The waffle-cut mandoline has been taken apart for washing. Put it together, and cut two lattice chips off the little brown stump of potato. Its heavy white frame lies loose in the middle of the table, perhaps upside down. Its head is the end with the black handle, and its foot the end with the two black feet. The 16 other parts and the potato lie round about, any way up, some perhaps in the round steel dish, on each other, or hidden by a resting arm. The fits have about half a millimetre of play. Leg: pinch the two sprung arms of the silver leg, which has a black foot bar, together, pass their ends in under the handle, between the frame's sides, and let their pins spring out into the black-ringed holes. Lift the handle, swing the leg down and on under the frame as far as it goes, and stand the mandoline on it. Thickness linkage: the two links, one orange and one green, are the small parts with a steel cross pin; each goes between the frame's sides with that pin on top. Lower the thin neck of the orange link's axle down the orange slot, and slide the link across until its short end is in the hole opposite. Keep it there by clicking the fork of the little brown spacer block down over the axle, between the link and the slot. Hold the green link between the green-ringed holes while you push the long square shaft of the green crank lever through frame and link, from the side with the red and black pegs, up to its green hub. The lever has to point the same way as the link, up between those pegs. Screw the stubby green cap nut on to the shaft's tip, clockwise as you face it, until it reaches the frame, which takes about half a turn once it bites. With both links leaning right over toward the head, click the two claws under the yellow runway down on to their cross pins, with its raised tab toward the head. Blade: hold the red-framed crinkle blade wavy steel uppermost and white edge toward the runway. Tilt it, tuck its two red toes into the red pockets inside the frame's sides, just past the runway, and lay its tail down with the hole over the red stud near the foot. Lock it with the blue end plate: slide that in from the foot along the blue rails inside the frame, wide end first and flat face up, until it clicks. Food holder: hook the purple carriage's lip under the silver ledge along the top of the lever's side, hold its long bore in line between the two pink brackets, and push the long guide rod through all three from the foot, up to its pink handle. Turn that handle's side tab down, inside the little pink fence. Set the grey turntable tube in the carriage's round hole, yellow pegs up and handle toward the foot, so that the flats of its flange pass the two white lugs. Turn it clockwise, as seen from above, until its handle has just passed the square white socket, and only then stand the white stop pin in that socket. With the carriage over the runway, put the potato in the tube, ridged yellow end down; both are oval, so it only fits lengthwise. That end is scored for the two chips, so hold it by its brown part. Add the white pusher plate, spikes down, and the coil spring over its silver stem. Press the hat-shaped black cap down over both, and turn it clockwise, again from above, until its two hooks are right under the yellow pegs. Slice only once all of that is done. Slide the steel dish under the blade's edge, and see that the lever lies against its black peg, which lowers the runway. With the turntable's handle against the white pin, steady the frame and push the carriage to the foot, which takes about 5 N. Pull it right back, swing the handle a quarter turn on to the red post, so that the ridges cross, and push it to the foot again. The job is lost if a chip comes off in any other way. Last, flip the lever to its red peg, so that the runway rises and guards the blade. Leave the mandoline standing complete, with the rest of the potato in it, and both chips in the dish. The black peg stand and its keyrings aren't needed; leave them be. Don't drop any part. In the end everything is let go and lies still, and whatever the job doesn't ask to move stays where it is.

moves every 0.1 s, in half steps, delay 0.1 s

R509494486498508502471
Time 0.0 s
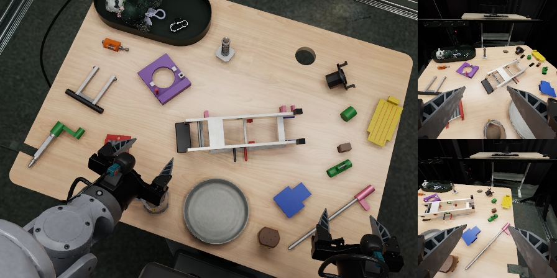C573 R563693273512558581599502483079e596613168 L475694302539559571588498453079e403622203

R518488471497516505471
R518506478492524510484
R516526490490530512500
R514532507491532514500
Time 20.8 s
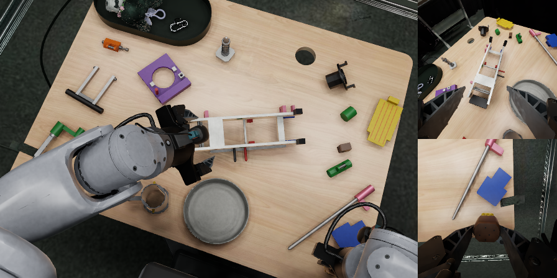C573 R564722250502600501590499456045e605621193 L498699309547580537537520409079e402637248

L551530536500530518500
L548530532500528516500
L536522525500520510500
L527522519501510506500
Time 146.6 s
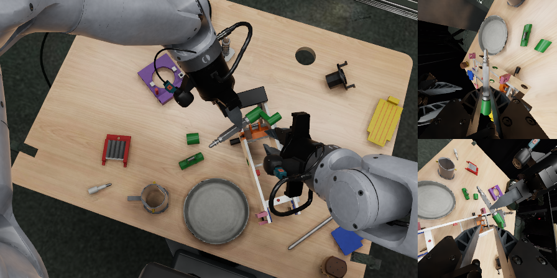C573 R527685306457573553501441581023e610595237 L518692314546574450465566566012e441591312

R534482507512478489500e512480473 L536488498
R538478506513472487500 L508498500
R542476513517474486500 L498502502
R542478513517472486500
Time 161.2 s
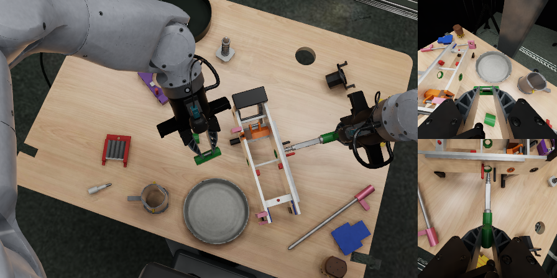C573 R567715316469594514473477594010e599600253 L502707304527581448408505460022e441596312

R503502497 L559462491511508495490
R502502498 L562464492511508495490
R502502498 L558466493511510495490
L560472495512510497490
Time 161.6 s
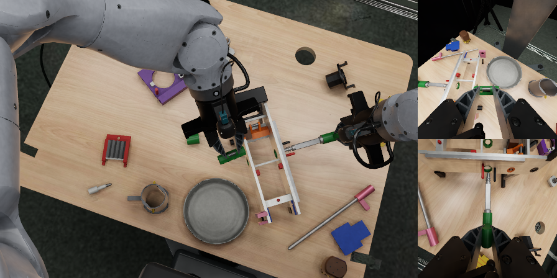C573 R567715316469594514473477594010e599600253 L514700302526584453407510466022e446591313

L558478493512508499490e527496502
L554480492510508498490e523500501
L539486491505506497490
L524506499504506499490
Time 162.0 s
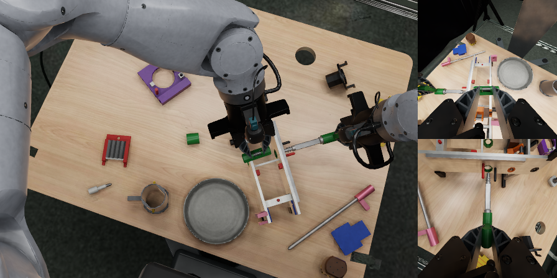C573 R567715315469594514473477594010e599600253 L524697301525587457405513471022e451590313

L517516502
L513520503504502499490
L511516504
L507512503
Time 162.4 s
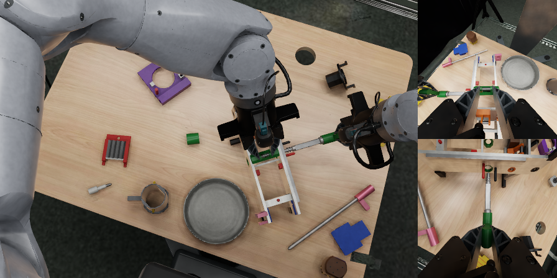C573 R567715315469594514473477594010e599600253 L527699301524588459405514473022e454592313

L505512503
L505510503502502500490
L505510503
L506510501
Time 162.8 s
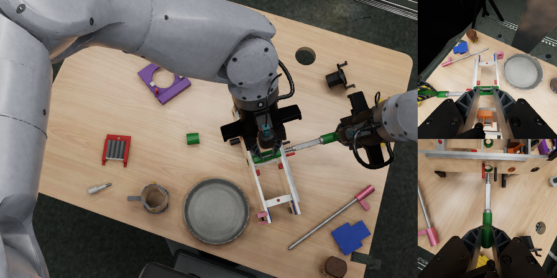C573 R567715315469594514473477594010e599600253 L529701302524588459405514474022e456593313

L504510501
L500506502
hold
hold
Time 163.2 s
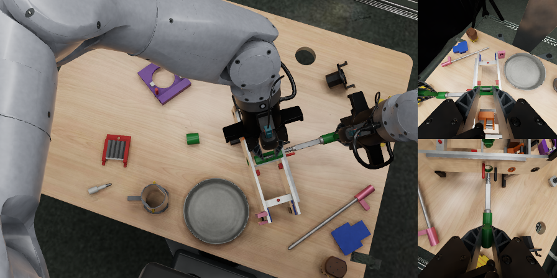C573 R567715315469594514473477594010e599600253 L530703302524588459404514474022e457594313

hold
L499506504
L497510505502502502490
L497512503
L498512502
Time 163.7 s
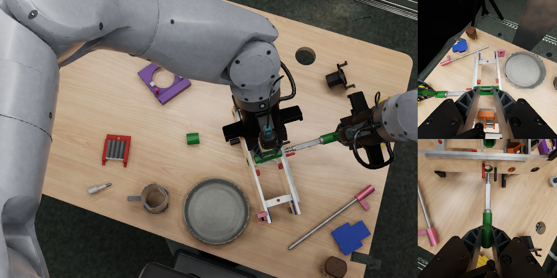C573 R567715315469594514473477594010e599600253 L529704302524589460404514475022e458595312

L498512502
L498508500
L498504500
hold
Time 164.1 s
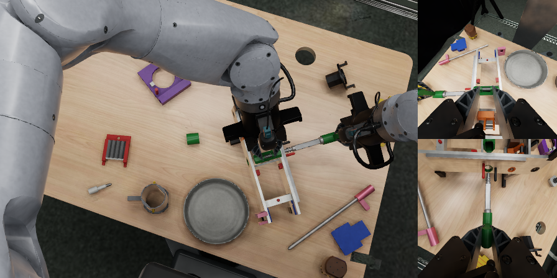C573 R567715315469594514473477594010e599600253 L529705303523589460404514475022e459596312

L496502499
L493502497
L493502497
L494500501
hold
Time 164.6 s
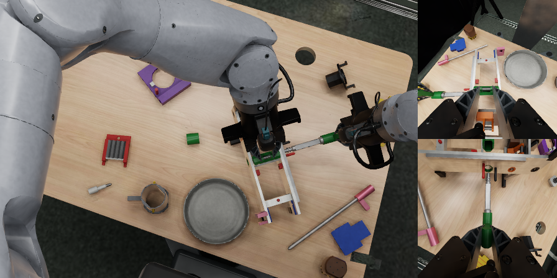C573 R567715315469594514473477594010e599600253 L529706302523589460404514475022e458596312

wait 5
L500504502499498504490
L502506502498498509490
L504508499496500511490
L504508499496500511490
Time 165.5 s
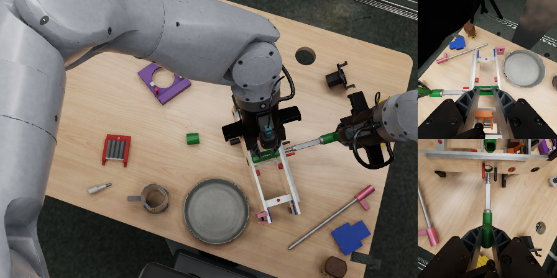C573 R567715315469594514473477594010e599600253 L529706303520589459404509474022e461596312

L504506499496498511490
L504506499494498512490
L503504497497500507490
L503504497
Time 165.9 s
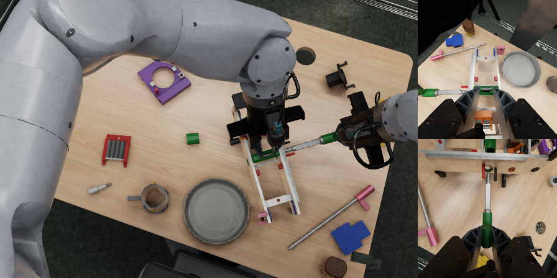C573 R567715315469594514473477594010e599600253 L529707304514589457404502473023e465598311

L503500495
L503500495
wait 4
L502512500
L500522502498500500490
L500520502
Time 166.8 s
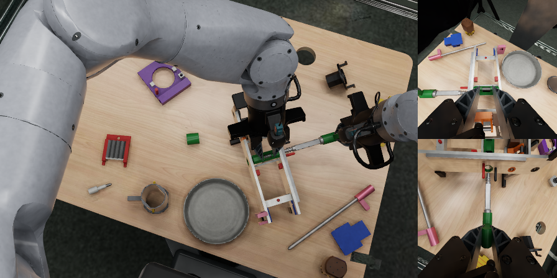C573 R567715315469594514473477594010e599600253 L529709303513589457404502473023e466599311

L501516504
L501514504
L501514504500500502490
L500512502
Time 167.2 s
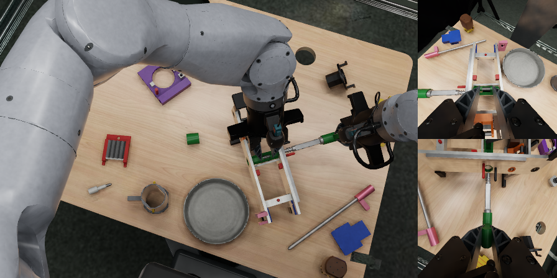C573 R567715315469594514473477594010e599600253 L529712304513589457404501473023e467602310

L500510502
L500508502
L500506502
L500506502
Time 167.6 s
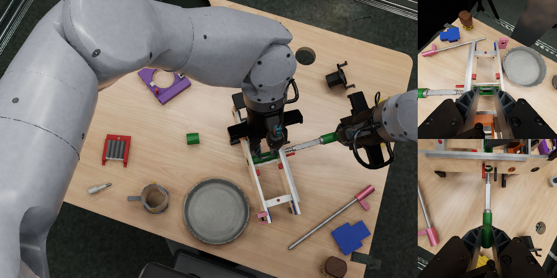C573 R567715315469594514473477594010e599600253 L529714304512589457404500473023e468604309

L500508502
L500506502
hold
hold
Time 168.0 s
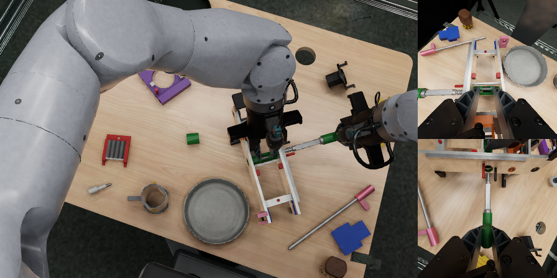C573 R567715315469594514473477594010e599600253 L529715304512589457404500473023e469605309

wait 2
R495500497
R489500496498498502491
R485500495
R485500497
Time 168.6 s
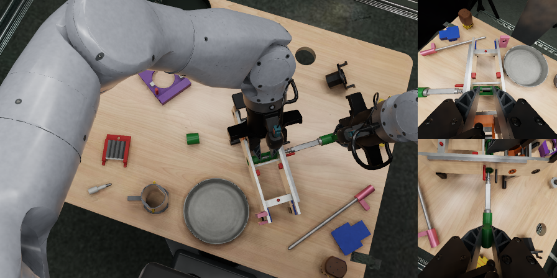C573 R566716315469594513472478594010e599600253 L529715304512589457404500473023e469605309

R487500497
R487498497
R487498499
R487498499
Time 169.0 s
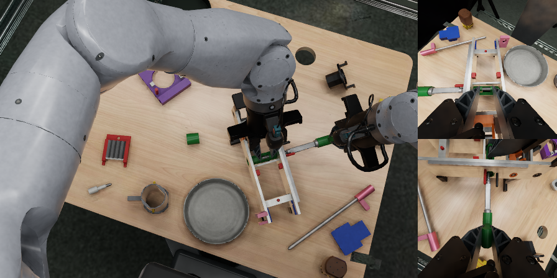C573 R564716314468594512472478594010e599600254 L529715304512589457404500473023e469605309

R488498501
R490498502
R494496501
R494496501
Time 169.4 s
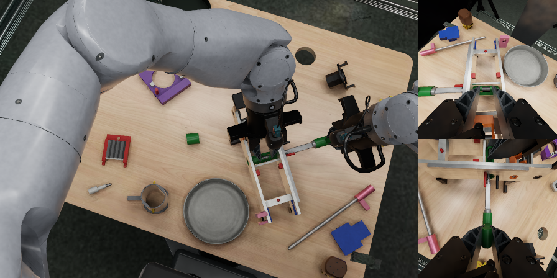C573 R563716313469594512472478594010e599600254 L529715304512589457404500473023e469605309

R497496503
R498498502
R498498502
R498498502
R498498502
R498498502
R498498502
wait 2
R494498499
R489498498
R490498500498500502491
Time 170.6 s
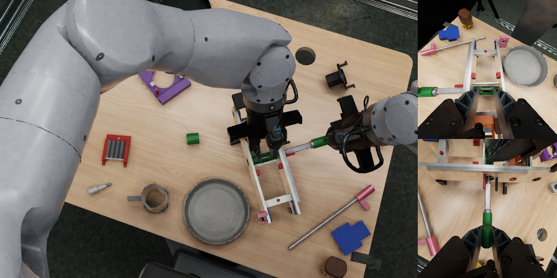C573 R562716313468594513472478594010e599600254 L529715304512589457404500473023e469605309

R492498500
R492500500
R489502496
R487502495
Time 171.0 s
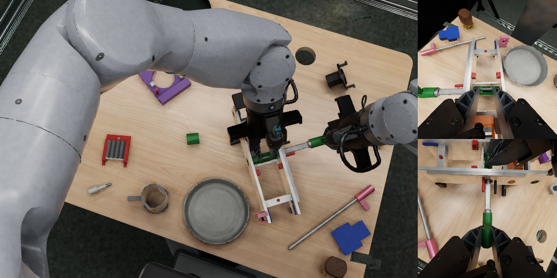C573 R561715313467594512473478594010e599600254 L529715304512589457404500473022e469605309

R489500496
R491500498
R496500499
R496500499
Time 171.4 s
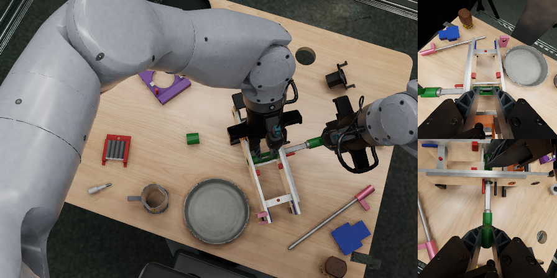C573 R559716313467594512473478594010e599600254 L529715304512589457404500473022e469605309

R496500499
R496500499
R496500499
R496500499
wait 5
R498500498
R493500497
R491500498
R491500498
R489500498
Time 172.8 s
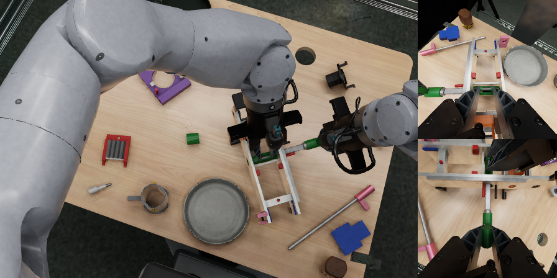C573 R558716312467594512473479594010e599600254 L529715304512589457404500473023e469605309

R494500499
hold
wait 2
R496500499
R493500497
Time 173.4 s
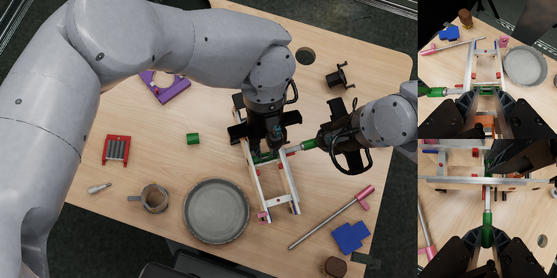C573 R557716312467594512473478594010e599600254 L529715304512589457404500473023e469605309

R491500498
R491500498
R496500499
hold
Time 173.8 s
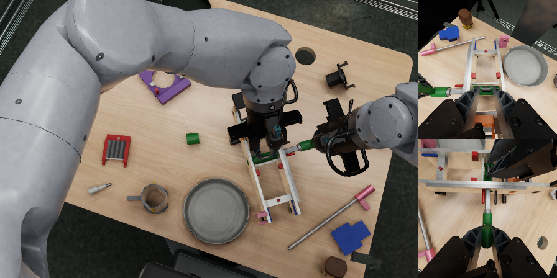C573 R555716312467594512473478594010e599600254 L529715304512589457404500473023e469605309

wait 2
R496500499
R493500497
R494500499
hold
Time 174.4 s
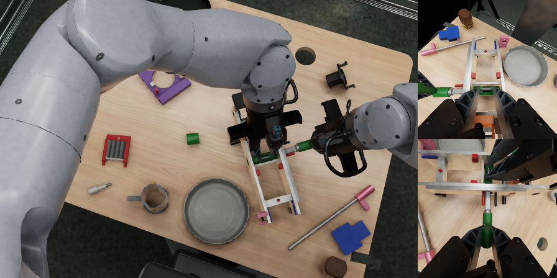C573 R554716311467594512473478594010e598600254 L529715304512589457404500473023e469605309

hold
L500500500500500500514
L500500500500500500507
hold
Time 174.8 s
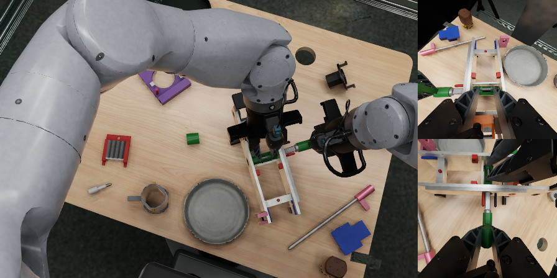C573 R554716311467594512473478594010e598600254 L529715304512589457404500473027e469605309

hold
hold
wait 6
L497486507
L497472513
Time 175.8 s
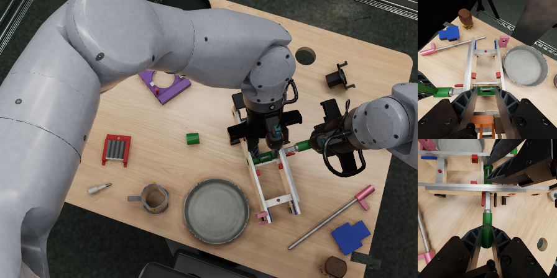C573 R554716311467594512473478594010e598600255 L529715305512589457404500473029e469604309

L496464517
L497466515
L475462518500502498511
L456456522501504496511
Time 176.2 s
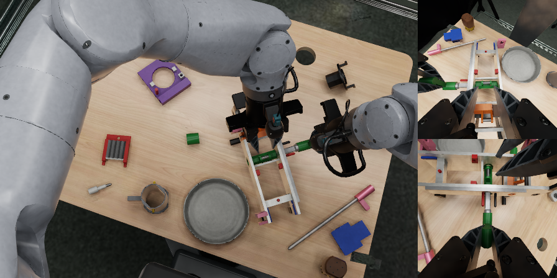C573 R554716311467594512473478594010e598600255 L528708308513589457404501473031e465600310

L441462528508512490506
L436470525511520485500
L450480513506514490500
L455484510508516488500e441486501
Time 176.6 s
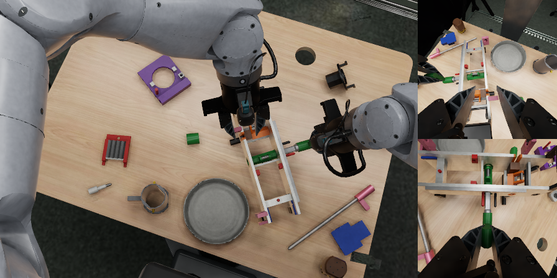C573 R554716311467594512473478594010e598600255 L516701313516591461402510484039e452591313

L451486509513524483500e430486497
L449486509512524481500
L453488509512526481500
L452492507515526482500
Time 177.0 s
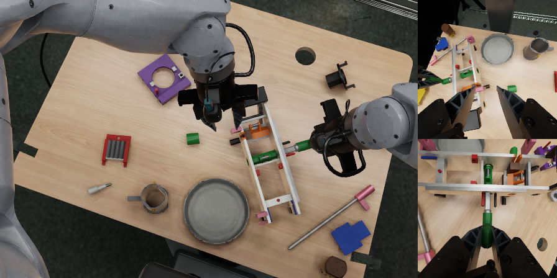C573 R554716311467594512473478594010e598600255 L508699316521592466403523502039e441588312

L454494504515524484500
L457496501513524485500
L460500503515526484500
L462502502515526484500
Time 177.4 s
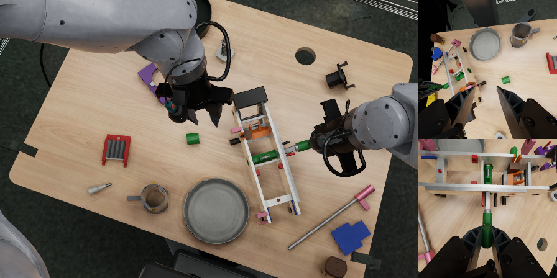C573 R554716311467594512473478594010e598600255 L498698318527593474410534528039e427587309

L463502500515526486500
L465504500515524486500
L469506497515524486500e451512474
L469510497518526488500
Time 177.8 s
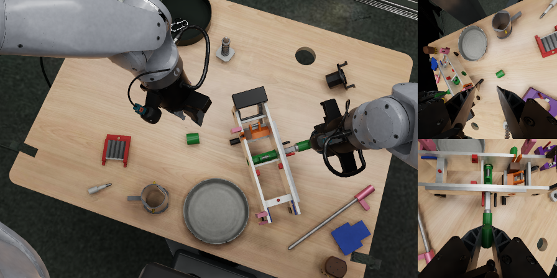C573 R554716311467594512473478594010e598600255 L491699319532593480422537550039e418587304

L474510495517526486500
L476512495518524488500
L474516494516524490500
L478518493518526490500
